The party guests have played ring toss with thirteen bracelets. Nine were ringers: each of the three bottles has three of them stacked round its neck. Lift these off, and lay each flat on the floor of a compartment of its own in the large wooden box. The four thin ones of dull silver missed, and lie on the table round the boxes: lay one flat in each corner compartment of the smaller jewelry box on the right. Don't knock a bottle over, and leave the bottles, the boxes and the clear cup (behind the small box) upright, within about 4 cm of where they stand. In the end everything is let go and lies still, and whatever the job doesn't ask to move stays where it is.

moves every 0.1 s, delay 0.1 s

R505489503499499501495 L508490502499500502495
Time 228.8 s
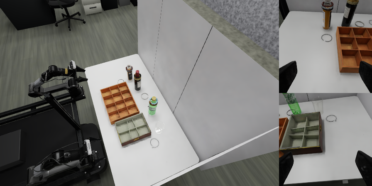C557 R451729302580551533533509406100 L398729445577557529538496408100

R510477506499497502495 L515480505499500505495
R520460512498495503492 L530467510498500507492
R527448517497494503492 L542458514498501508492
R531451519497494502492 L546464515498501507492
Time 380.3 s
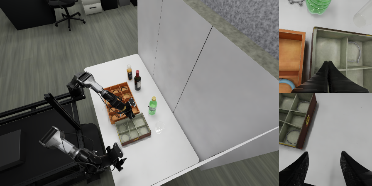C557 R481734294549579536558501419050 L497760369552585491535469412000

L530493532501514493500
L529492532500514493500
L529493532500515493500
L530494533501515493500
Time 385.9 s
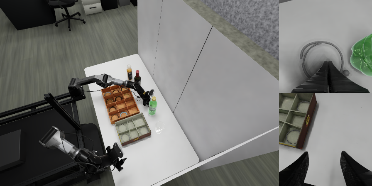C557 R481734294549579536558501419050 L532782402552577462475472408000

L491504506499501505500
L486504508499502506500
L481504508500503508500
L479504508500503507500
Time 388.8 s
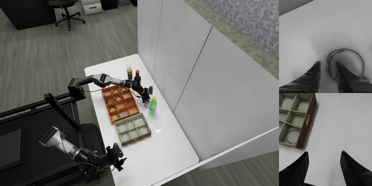C557 R481734294549579536558501419050 L527777413546588495489500401024

hold
L499505499500497501500
L498511499500495502500
L498516499500495502500
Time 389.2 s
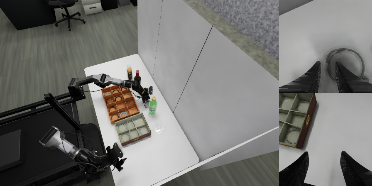C557 R481734294549579536558501419050 L527777413546589496491500400024

L498519500500496502500
L499517500
L500514500
L501509500
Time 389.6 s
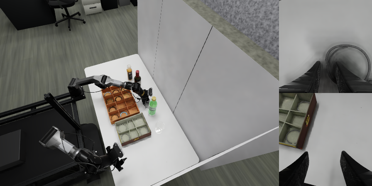C557 R481734294549579536558501419050 L526782413544590498495500400024

L500508500
L498509500501500501495
L498509500501500502495
L498509500500500502492
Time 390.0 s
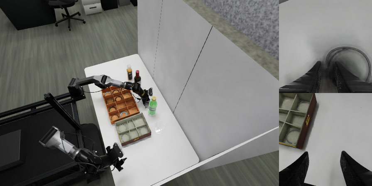C557 R481734294549579536558501419050 L527782413546589498495500400020

L497508499500500502492
L496509499500500502493
L496509500500500502495
L496509500500500502495
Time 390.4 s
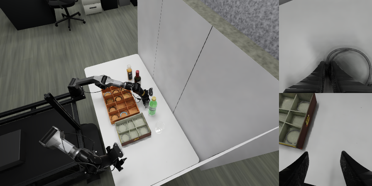C557 R481734294549579536558501419050 L528782413546589498495501400009

L496509499500500502495
L496509499
L496509500
L496509499
L496509499
L496496499500500501506
L496484499
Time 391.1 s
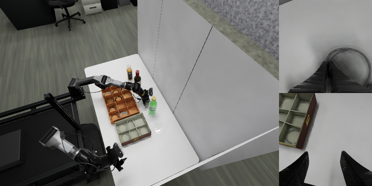C557 R481734294549579536558501419050 L527782413546589498495501400004

L497476499499500500500
L499467500499500498500
L501471499499500497500
L502479499499501497500
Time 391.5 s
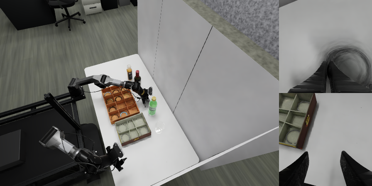C557 R481734294549579536558501419050 L526778413545589499495501400004

L501488499
L501492499
L501493499
L500493499
L501493499
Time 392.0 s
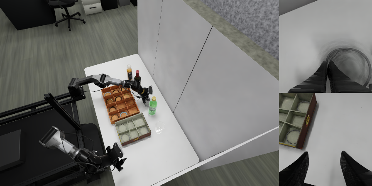C557 R481734294549579536558501419050 L527775413546589499495501400004

L501494499
L501493499
L501493499
L501493499
L501494499
L501494499
L501494499
L501494500
L501494500
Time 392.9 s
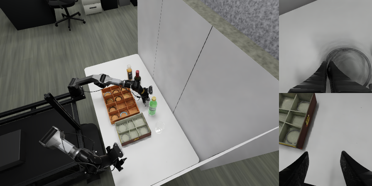C557 R481734294549579536558501419050 L527775413546589498495500400004

L501495500
L500496500
L500497500
L501497500
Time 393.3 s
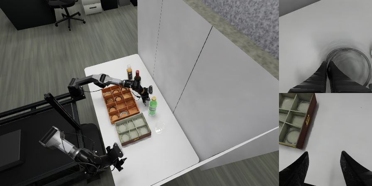C557 R481734294549579536558501419050 L527774413546589498495500400004

L501498500
L501498500
hold
L501498500
hold
L500486500500500498500
L500475500499500497500
L493460496500504495500
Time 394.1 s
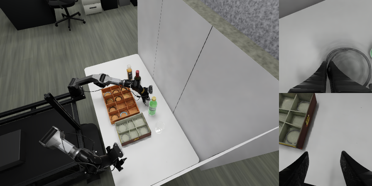C557 R481734294549579536558501419050 L527772413547588498495500400004

L487450491501507493500
L478461482502513493500
L473474475503517494500
L477488478503515496500
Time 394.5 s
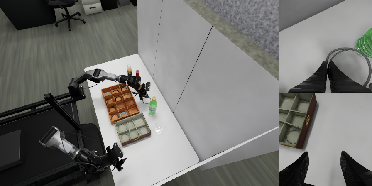C557 R481734294549579536558501419050 L521759411551586495486502401004

L475494478504515497500
L472493478504517497500
L476493481503514497500
L478492476503516496500
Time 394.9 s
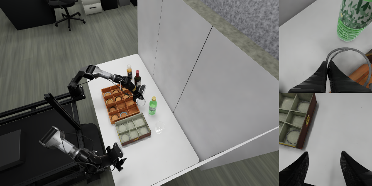C557 R481734294549579536558501419050 L511757404550586489468507405004

L477493472504518496500
L480496466505522496500
L486498462505523496500
L497501460505523496500
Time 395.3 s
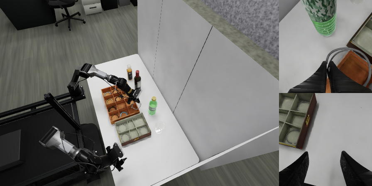C557 R481734294549579536558501419050 L504755394549585483449512415004

L504504458505522496500
L506505471503515498500
L508510472504514500500
L510513471504514500500
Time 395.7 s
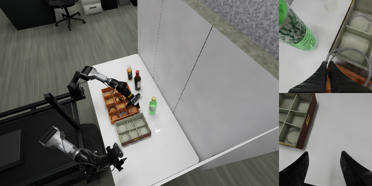C557 R481734294549579536558501419050 L505755382548584475432519429004

L510512472504513500500
L508512473504513500500
L507510477503511501500
L507509480502510501500
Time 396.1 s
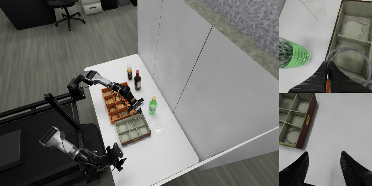C557 R481734294549579536558501419050 L509757374546585472422522441004

L505509484502508501500
L503509486502507501500
L501507491501504501500
L501506492501503501500
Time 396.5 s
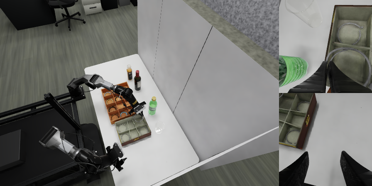C557 R481734294549579536558501419050 L511759369543585470418524449004

L501505492501503500500
L502506491501504500500
L502507490501505501500
L501507491501504501500
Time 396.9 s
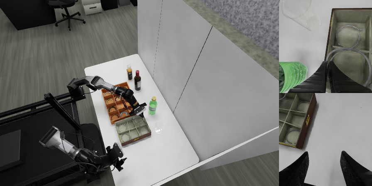C557 R481734294549579536558501419050 L512760366543585469416525451004

L499506494501503501500
L498505496
L499504497
L499504498
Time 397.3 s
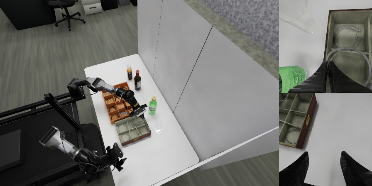C557 R481734294549579536558501419050 L512760365542585469415525454004

L499504498
L499504499
L499504498
L499504498
L499504499
L499505499
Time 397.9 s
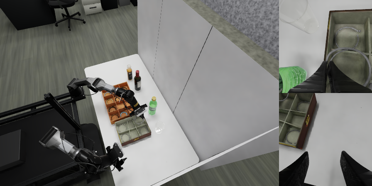C557 R481734294549579536558501419050 L512760365542585469415525454004

L499505499
L499505499
L499505499
L499505499
L499505499
L499505499
L499504499
L499503499
L499502499
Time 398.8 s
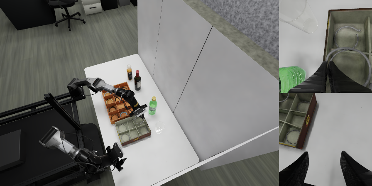C557 R481734294549579536558501419050 L512761365541586469415525454004

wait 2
L499506500500500501500
L499510501
L500511502500500502500
L502509502
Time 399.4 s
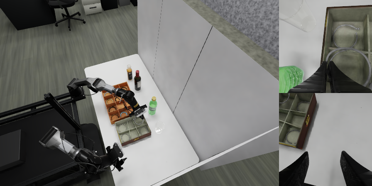C557 R481734294549579536558501419050 L512763365540586469414524455004

L503507503
L503506504
L504506505
L504506505
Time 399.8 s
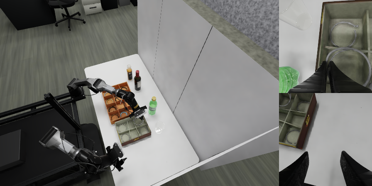C557 R481734294549579536558501419050 L511766364538587469413522456004

L505504505
L505501505
L505498505
L504498505
